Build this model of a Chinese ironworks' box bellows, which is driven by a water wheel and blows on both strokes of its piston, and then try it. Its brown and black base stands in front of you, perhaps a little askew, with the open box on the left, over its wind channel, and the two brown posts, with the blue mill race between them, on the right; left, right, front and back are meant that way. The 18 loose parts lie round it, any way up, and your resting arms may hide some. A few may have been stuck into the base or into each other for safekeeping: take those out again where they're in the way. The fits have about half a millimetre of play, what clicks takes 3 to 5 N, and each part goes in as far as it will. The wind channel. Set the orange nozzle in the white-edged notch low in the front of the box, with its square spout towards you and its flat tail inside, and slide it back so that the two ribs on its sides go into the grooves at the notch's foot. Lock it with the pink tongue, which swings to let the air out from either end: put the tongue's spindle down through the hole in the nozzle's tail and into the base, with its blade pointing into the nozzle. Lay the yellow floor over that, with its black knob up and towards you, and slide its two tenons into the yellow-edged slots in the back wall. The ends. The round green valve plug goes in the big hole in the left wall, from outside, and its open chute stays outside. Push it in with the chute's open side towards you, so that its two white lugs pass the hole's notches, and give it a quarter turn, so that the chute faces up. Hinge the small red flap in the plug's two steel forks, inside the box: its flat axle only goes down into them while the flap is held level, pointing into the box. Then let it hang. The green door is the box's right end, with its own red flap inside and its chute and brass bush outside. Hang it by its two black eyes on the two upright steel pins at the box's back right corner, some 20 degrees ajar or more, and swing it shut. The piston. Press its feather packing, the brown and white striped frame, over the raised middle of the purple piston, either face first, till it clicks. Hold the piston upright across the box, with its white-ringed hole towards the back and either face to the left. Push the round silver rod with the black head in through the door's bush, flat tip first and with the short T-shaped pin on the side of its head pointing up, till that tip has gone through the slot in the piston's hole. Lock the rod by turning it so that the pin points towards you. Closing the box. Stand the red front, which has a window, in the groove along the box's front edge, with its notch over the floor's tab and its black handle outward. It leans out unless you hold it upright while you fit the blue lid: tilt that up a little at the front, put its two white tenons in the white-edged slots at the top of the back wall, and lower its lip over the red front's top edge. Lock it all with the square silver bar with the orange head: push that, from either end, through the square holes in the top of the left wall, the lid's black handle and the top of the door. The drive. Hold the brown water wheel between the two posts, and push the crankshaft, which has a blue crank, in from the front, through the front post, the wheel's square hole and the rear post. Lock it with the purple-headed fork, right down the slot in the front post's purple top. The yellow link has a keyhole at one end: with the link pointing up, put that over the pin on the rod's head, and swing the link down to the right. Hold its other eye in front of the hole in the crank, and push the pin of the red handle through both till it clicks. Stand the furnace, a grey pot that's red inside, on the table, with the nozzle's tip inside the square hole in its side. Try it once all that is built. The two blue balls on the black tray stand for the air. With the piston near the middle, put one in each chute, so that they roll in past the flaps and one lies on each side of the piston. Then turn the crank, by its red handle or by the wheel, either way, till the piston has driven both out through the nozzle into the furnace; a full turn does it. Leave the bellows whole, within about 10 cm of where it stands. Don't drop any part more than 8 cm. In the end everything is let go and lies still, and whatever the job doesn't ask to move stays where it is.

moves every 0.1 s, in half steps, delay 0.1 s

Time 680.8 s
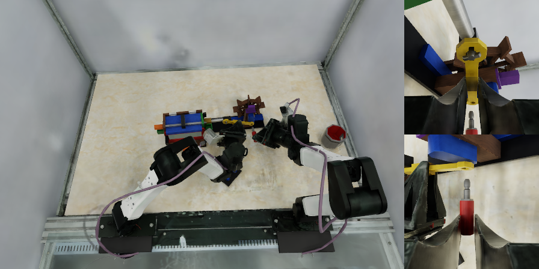C559 R542723379450552569576564506017 L525718393495500600529404502013

R494502510 L498504501
R495504507503502501490 L498504501
R495504507 L498504501
R498504505 L498504501
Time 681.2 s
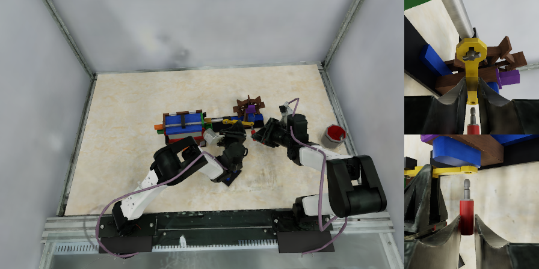C559 R541722380449550570576565509016 L525718393495500600530405502013

R500508504
R502508504
R501510502
R503510501
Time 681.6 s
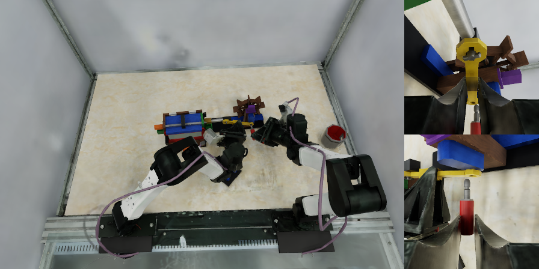C559 R541723381449550570576564509016 L525719393495500600531405502013

R503506501
R502506499
R501504497
R501506497
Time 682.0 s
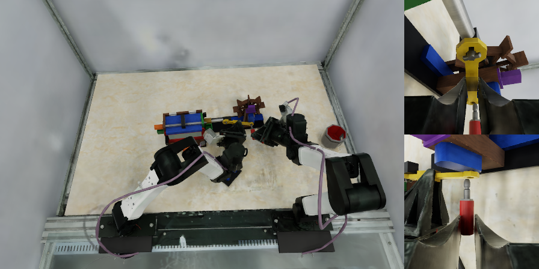C559 R541723381450550571576565508016 L525719393495500600531405502013

R500506496
R500504496
R500504496
R500504496
R500504496
R501502497
hold
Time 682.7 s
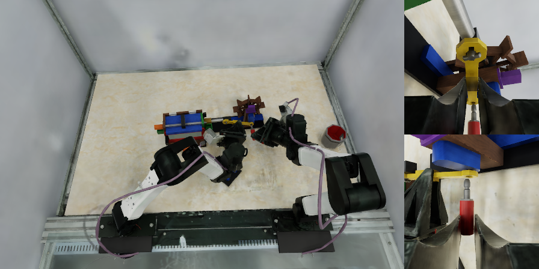C559 R541723381450550571576565507016 L525719393495500600531405502013

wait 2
R502502499
R503502501 L502500499
R503502501
hold
R501502502
R500502504
R501502506
R498498510
R499494512
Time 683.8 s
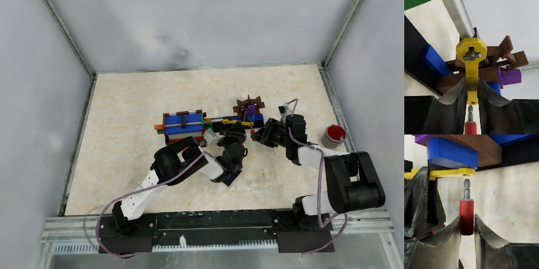C559 R541725380451552570576565506016 L525719393495500600531405502013

R498490514
R497486517
R498484519507498501490
R496480520507498501490
